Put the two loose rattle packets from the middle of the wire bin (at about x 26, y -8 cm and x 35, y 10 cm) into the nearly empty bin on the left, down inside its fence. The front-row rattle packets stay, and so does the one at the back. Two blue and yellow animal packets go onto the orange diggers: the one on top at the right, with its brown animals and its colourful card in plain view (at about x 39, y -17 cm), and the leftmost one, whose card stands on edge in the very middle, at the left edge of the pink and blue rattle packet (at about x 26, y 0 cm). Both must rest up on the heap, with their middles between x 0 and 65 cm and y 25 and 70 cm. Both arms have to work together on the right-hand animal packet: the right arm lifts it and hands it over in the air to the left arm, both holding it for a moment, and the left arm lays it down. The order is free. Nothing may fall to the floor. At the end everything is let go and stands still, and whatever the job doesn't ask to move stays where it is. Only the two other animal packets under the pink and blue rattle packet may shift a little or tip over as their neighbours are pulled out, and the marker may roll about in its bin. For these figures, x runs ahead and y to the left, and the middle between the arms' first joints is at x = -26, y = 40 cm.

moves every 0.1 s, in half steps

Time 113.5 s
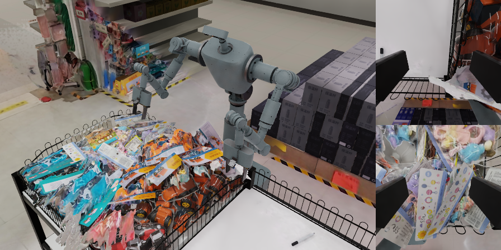C534 R417798714481596479428501569088e453790780 L559788563500600500424500565087e598776602

R500500500500500500460
R498500504500502500460
R498500504500500500461
R497500503500500500479
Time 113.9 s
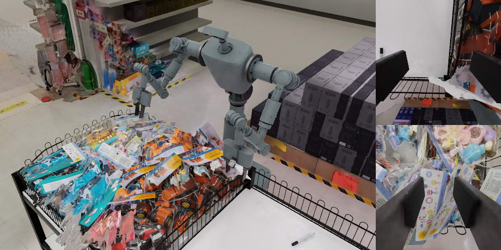C534 R417798714481596479428501569037e453790780 L559788563500600500424500565087e598776602

R497500503501502501491
hold
hold
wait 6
R496502498500500497500e499500496
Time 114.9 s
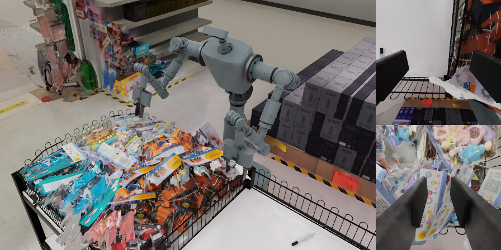C534 R416798714481596479428501570032e453790780 L559788563500600500424500565087e598776602

R486508494500502492500e495498488
R472514487499506484500e493496477
R463522482498510480500e489494467
R460528477497510473500e487492458
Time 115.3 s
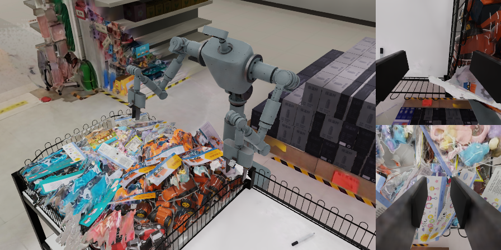C534 R412801712490597480432508573032e452789776 L559788563500600500424500565087e598776602

R463534471498508467500e484488450
R467536466495508464500e480484445
R474536462494508460500e482482444
R485534457494506460500e481478442
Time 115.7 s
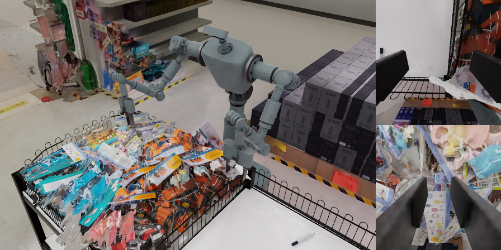C534 R404810704518596476442530576032e447786764 L559788563500600500424500565087e598776602

R496530453492502461500e483478445
R506526452491500463500e484478450
R512520454491500465500e485480457
R515514460492498473500e489482464
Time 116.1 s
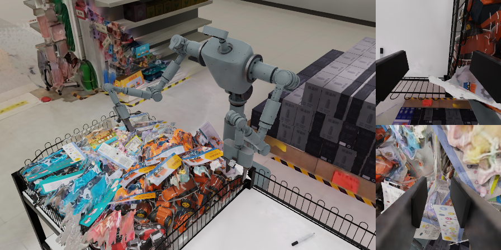C534 R405815695542586471453548574032e444781754 L559788563500600500424500565087e598776602

R515508468493498480500e492486473
R510502481495498488500e497492484
R503500492e497496494
hold
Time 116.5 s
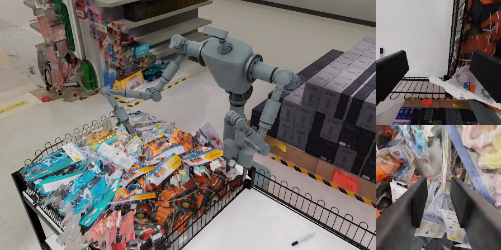C534 R407816692548582469456553572032e443780751 L559788563500600500424500565087e598776602

hold
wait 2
R500512503
R501524504503500500500
R500522503
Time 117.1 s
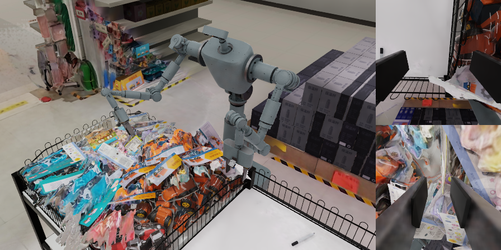C534 R407818691548582469456553572032e444780751 L559788563500600500424500565087e598776602

R504522499
R507524496
R507522496
R510520496
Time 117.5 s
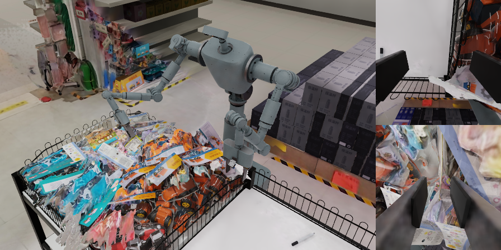C534 R408822691548582469456553573032e445781752 L559788563500600500424500565087e598776602

R513522494
R513520494
R512518492
R510518493
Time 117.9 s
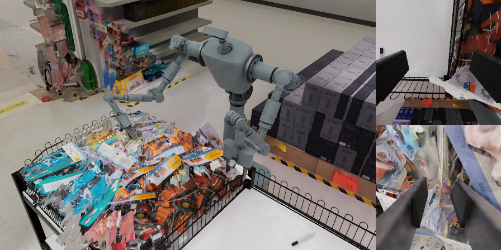C534 R410827689548582469456553573032e448782752 L559788563500600500424500565087e598776602

R507510496500500500468e502506511
R503502500500500500468e499504511
R500502503500500500485
hold
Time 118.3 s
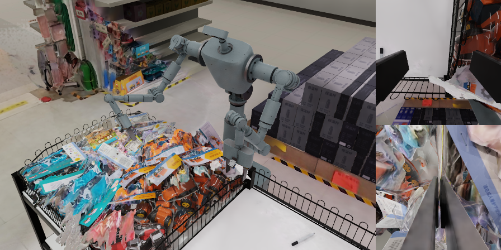C534 R411828689547583469455553572001e448783753 L559788563500600500424500565087e598776602

hold
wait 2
R506484489492500491499
R515468478484500482499
R517462474481500479499
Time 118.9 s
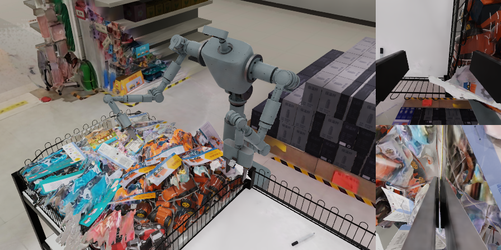C534 R413824687555576465461560570001e447782752 L559788563500600500424500565087e598776602

R516460475479500479499
R513456475481500476499
R513450472480498475499
R513446475487500471499
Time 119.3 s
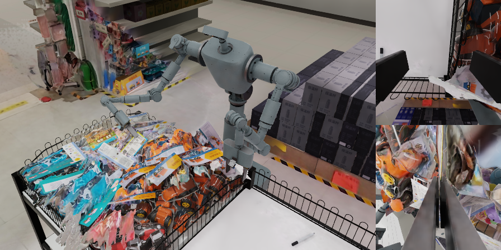C534 R416815682567559456474575561001e444779749 L559788563500600500424500565087e598776602

R511446479490500471499
R512442489497502481499
R513438499503502492499
R507428496e496494490
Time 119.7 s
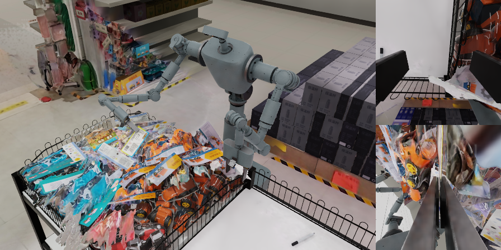C534 R419804681573550454484578560001e442776745 L559788563500600500424500565087e598776602

R502420490497500503499e491490490
R498420489490498509499
R499420484487500512499
R523416474495512510499
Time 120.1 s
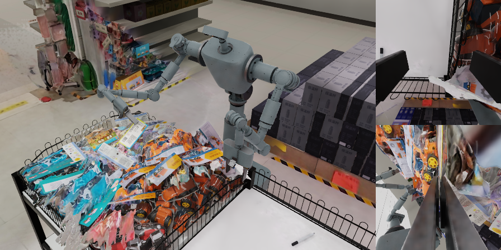C534 R419787678571551452480580556001e442774742 L559788563500600500424500565087e598776602

R542414466501524507500
R550414463501528507499
R550414463503528506499e550502460
R552414462503528506499e542496463
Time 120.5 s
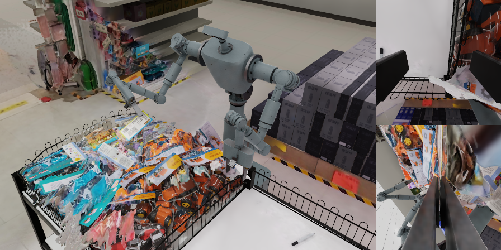C534 R430766670556556439490578562001e453774731 L559788563500600500424500565087e598776602

R550414463504528507499
R550414463504528507500
R550412463502528509499
R530448479500514506499e505492488
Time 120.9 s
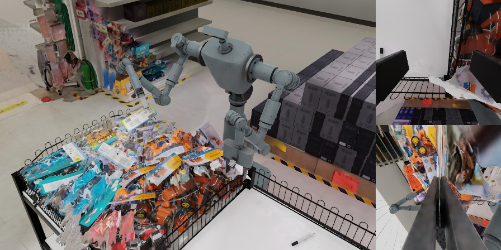C534 R440749663541560431499576565001e460771723 L559788563500600500424500565087e598776602

R509484495e494500503
hold
hold
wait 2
R516504485503504500500e511504498
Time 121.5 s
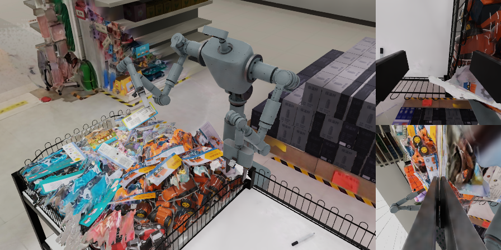C534 R440748662540560431500576565000e461772723 L559788563500600500424500565087e598776602

R558508451508510500500e540510491
R609510418513514502500e572514484
R650502404511516503500e593516484
R667486410504516504500e598512487
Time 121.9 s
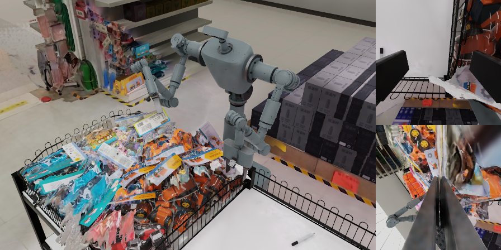C534 R464749645530566431507571570000e474774720 L559788563500600500424500565087e598776602

R654476432496512504500e585510493
R606478462494506503500e557506498
R543492488e523502498
R509500498
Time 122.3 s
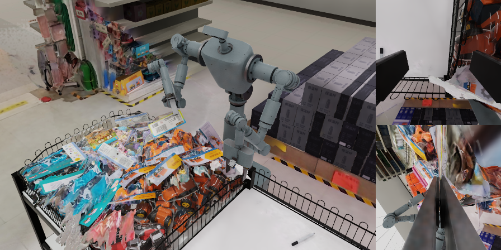C534 R482746638526565428509572568000e484775720 L559788563500600500424500565087e598776602

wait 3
R500502500
hold
R500504500e471508513
R500506500e464510516
R496508501
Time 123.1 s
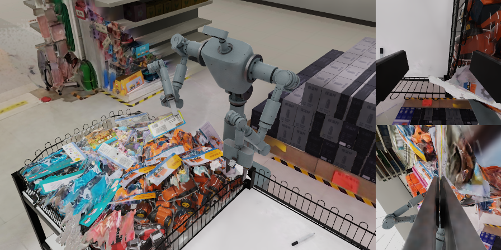C534 R481747638526565428510572568000e481777722 L559788563500600500424500565087e598776602

R499506501
R500506500
R500506500e479506513
Re474506513
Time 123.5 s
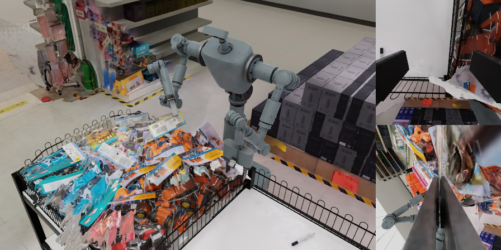C534 R482748638526564428510572568000e479778723 L559788563500600500424500565087e598776602

R499506501
R500504500
R500506500
R500506500
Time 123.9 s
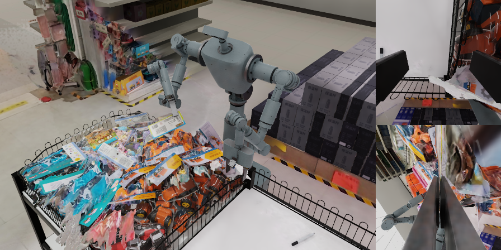C534 R482748638526564428510572568000e477778724 L559788563500600500424500565087e598776602

R500506500e487506509
R500506500e485506511
R499506501
R500506500
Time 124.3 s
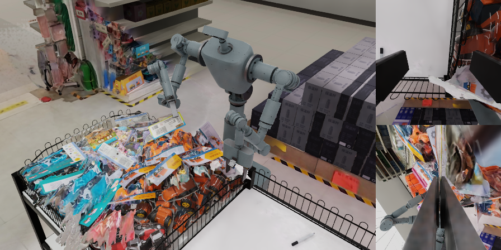C534 R482749638526564428510572568000e476779726 L559788563500600500424500565087e598776602

hold
R500502500
R499504501
R500506500
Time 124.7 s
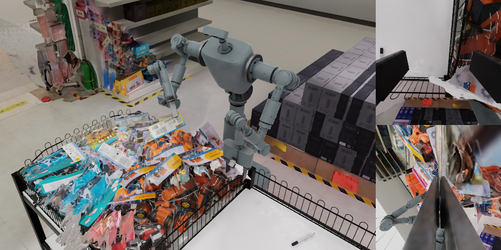C534 R482750638526564428510572568000e476779726 L559788563500600500424500565087e598776602

R500506500
R500500500
R500500500
hold
hold
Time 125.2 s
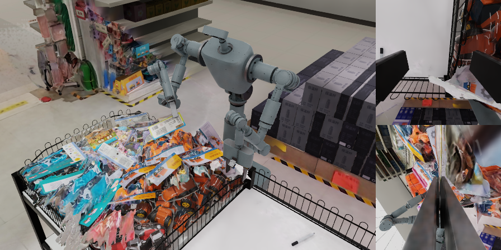C534 R482750638526564428509573568000e476780726 L559788563500600500424500565087e598776602

R500500500500500500536
R500500500500500500536
R500500500500500500522
hold
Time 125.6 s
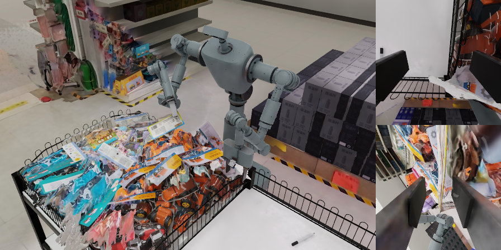C534 R482750638526564428509573568036e475779726 L559788563500600500424500565087e598776602

hold
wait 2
R483476529
R467450559
R446438556487502498500
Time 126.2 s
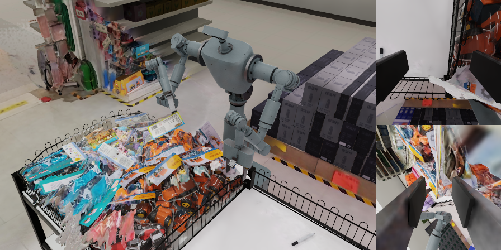C534 R477744646527563427509574567036e472777725 L559788563500600500424500565087e598776602

R435438547478502496500
R432444547478500493500
R432444547476500494500
R431444549476502494500e456500523
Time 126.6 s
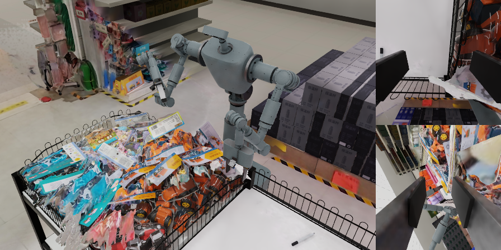C534 R463731656529548418512584553036e465776726 L559788563500600500424500565087e598776602

R431444549476502494500e452498524
R457470527486502496500
R485494508
hold
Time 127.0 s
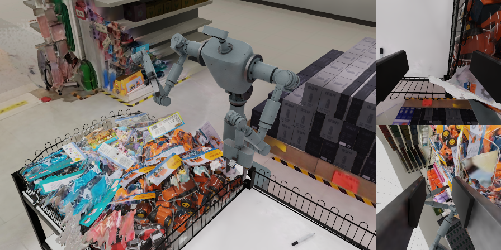C534 R456726661529541414515587546036e460777730 L559788563500600500424500565087e598776602

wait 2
R499502499501500501500e497498500
R495510494503500506500e499500501
R488522487504500510500e498504507
R480534480506500516500e499508511
R473548479509500522500e499510517
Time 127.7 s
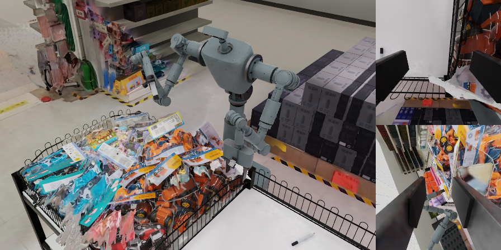C534 R453731658525546415506587549036e460778731 L559788563500600500424500565087e598776602

R467560476510500526500e500514521
R463572474514500531500e501516526
R457584476517498534500e500516527
R452594479519494539500e500518530
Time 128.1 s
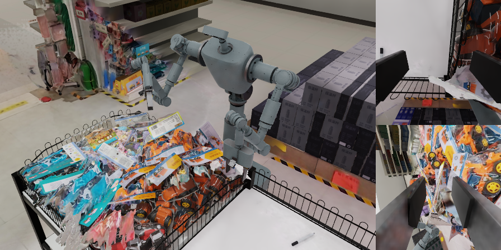C534 R444747652513559420484581557036e460781736 L559788563500600500424500565087e598776602

R448604484522492542500e500518533
R447610491524490545500e499518535
R443616500530488548500e501518537
R440620508533486549500e499518538
